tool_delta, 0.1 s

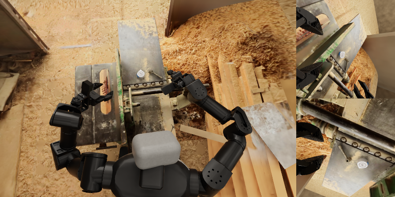R 161 1042 533, -20 82 54, -48 -56 67, 40. L -234 974 420, 47 57 67, 82 0 -57, 77. Camera 1174, 1 94 34, 100 -1 0

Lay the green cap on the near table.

R476483473505498465507 L500500500500500500501
